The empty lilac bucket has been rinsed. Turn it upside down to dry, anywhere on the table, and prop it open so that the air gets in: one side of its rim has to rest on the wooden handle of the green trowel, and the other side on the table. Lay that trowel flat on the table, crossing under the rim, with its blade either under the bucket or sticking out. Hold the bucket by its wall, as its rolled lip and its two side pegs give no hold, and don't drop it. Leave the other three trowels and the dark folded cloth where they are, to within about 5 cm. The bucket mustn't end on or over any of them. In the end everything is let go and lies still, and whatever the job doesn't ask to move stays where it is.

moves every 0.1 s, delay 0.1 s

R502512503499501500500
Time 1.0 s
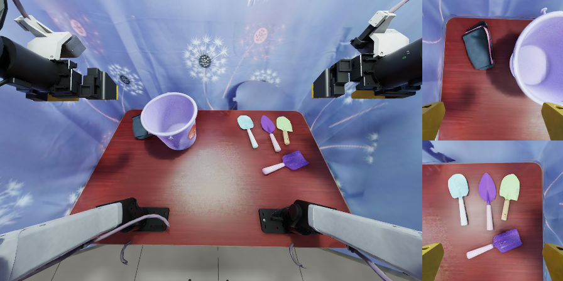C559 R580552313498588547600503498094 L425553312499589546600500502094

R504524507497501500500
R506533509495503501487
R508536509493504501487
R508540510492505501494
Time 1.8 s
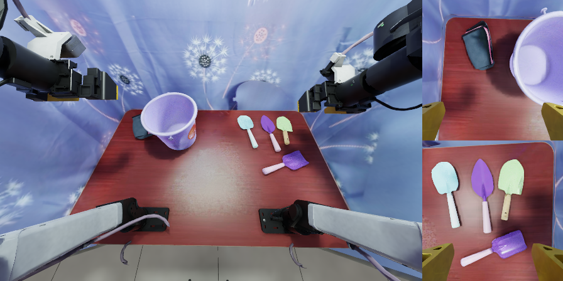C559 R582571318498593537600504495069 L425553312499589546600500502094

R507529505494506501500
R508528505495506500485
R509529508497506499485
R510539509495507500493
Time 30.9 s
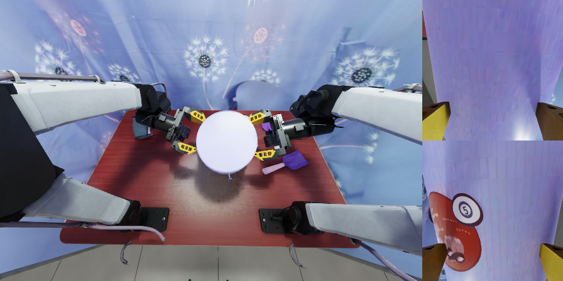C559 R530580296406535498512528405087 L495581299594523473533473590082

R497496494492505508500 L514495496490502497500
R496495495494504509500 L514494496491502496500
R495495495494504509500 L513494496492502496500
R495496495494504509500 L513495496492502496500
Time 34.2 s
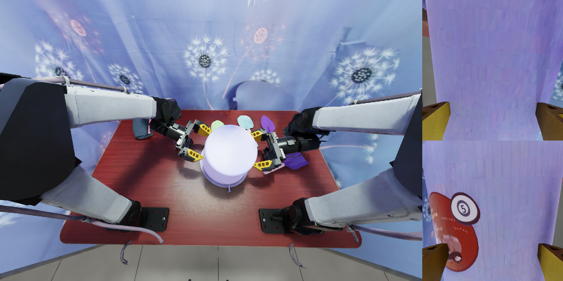C559 R534596293405529495507508401083 L498594297590530468535497594082

R494500498501502506500 L506499495
R494500498501502506500 L506499495
R494499498502502506500 L506499495
R494499498502502506500 L506499495
R500499498501501504514 L499500498500501499512
R507499499501501502511 L493501501500501499513
R515500498502501500506 L486501503500499500507
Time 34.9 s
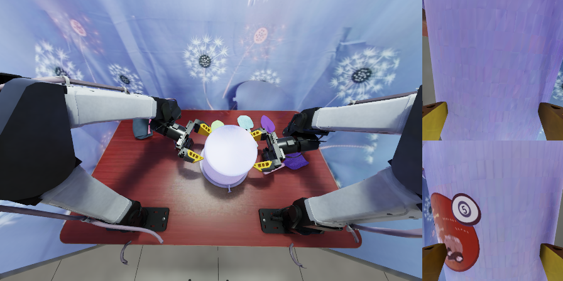C559 R533596293404528495507506400090 L498594296589530467535498593091

R521500499504502497500 L481500507503497500500
R525500498506505496500 L477495511506494500500
R524498496506506497500 L476493509506493500500
R522497495505506497500 L478492506505494501500
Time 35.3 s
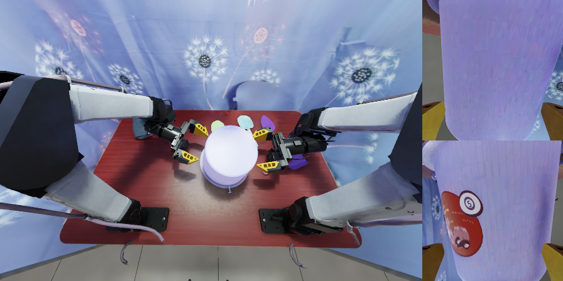C559 R540595293404527502499504400093 L492595297591529471530500595094

R514498494506503497500 L484492502505496501500
R514490493506504497500 L484485501505496501500
R516482492505506497500 L481478501504495501500
R513485493505504497500 L484481502505495501500
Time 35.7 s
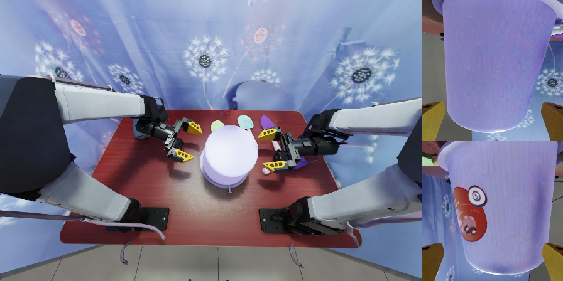C559 R544593293404527507493503400093 L488592298593528475526501597094

R507494495506501496500 L491488504507498501500
R504499496506499496500 L495493502505500501500
R503499496505499496500 L495495502504500501500
R503499496505499496500 L495495503504500501500
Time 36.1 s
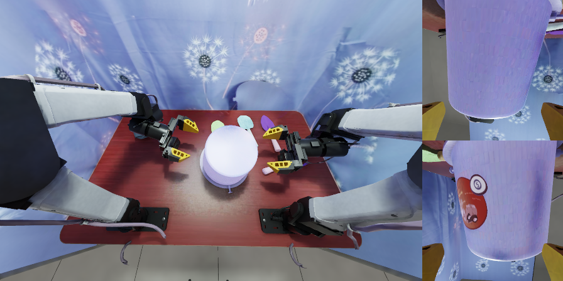C559 R546590293404527510490504401093 L486589298593528478523499597094

R503499496505499497500 L496495503504499502500
R503499497505499497500 L496496504504499502500
R503500497505499497500 L496495503504499502500
R503500497504499497500 L495495503503499502500
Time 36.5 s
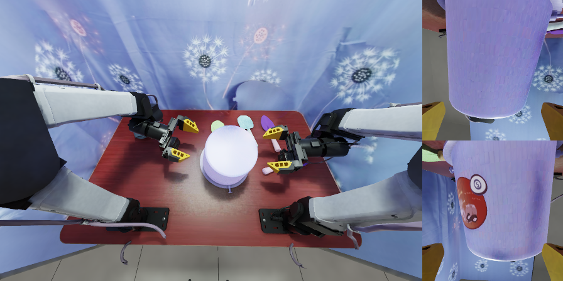C559 R546590293404527510491505401093 L486589298593528478524499597094

R503499497504499497500 L495495503503499502500
R503499497504499497500 L496495503504499502500
R503500496504499497500 L496495503504499501500
R503500496504499497500 L495495503503499501500
R503500496504500497500 L495495502503500502500
R503500496504500497500 L496496503504499501500
R503500496504500497500 L496496503504499501500
R503500496504499497500 L496495503504499501500
R503500496504499497500 L496495503503499502500
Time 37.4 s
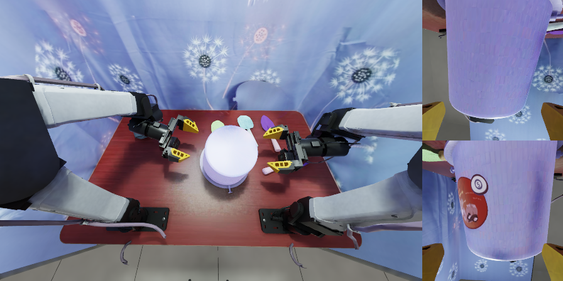C559 R546590293404527511491505401093 L486589298593528478523499597094

R501500496503499498500 L496495503503499501500
R501500497503499498500 L496495503503500501500
R501500497503500498500 L496495503504500501500
R501500497503500498500 L496496503504499501500
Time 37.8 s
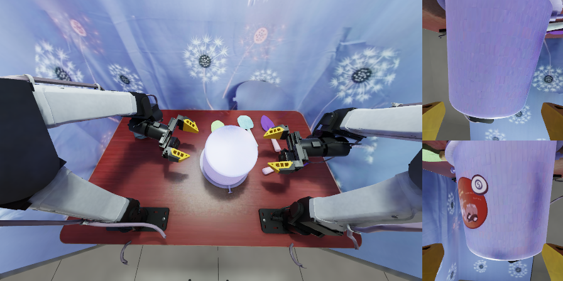C559 R547590293405528511491506401093 L486589298593528478524499597094

R501500497503500498500 L496496503504499501500
R501500497 L496495503503499502500
R501500497 L496495503503499502500
R501501497 L496495503503499501500
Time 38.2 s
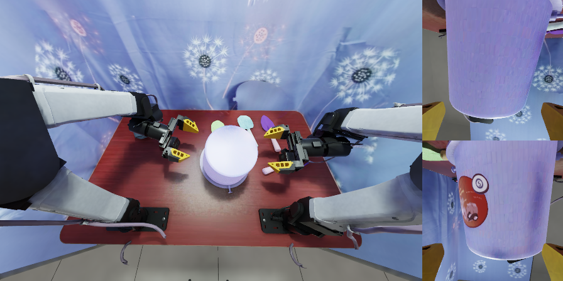C559 R547590293405528511491507401093 L486589298593528478524499597094

R501501497 L496495503503499501500
R501502497 L496495503504499501500
R500502497 L496495503504499501500
R500502497 L496495503503499501500
R500501497 L496495503503499501500
R500501497 L496495503503499501500
R500501497 L496495503504499501500
R500501497 L496495503504499501500
R500501497 L496495503503499501500
R500502497 L496495503503499502500
R500502497 L496495503504499501500
